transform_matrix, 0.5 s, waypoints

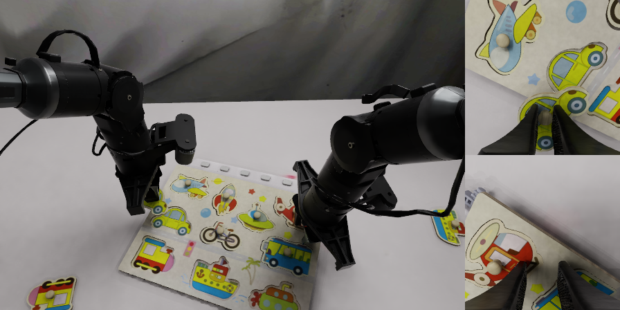R 304 -142 42, 20 14 -97, -94 -25 -23, 26. L 360 114 74, 10 -5 -99, -98 -15 -10, 11. Camera 6 -37 477, 74 3 -67, 1 -100 -3
right matrix: 0.276 -0.940 0.203 0.304 -0.958 -0.251 0.140 -0.142 -0.081 -0.233 -0.969 0.042; gripper: 0.026
left matrix: 0.140 -0.985 0.104 0.360 -0.988 -0.145 -0.047 0.114 0.062 -0.096 -0.993 0.074; gripper: 0.011

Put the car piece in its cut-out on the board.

right matrix: 0.279 -0.938 0.207 0.306 -0.957 -0.253 0.144 -0.142 -0.083 -0.238 -0.968 0.040
left matrix: 0.184 -0.977 0.109 0.352 -0.980 -0.191 -0.058 0.083 0.078 -0.096 -0.992 0.060; gripper: 0.000
